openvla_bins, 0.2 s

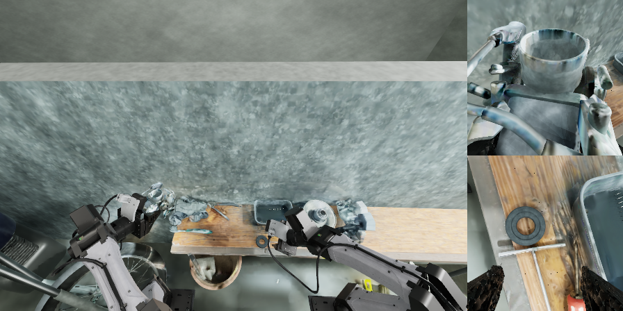R 172 326 783, -40 34 85, 33 -81 49, 65. L -284 190 681, 43 -23 88, 89 29 -36, 54. Camera 869, -2 -69 -73

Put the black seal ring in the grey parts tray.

120 135 136 121 130 127 177 128 128 128 128 128 128 38
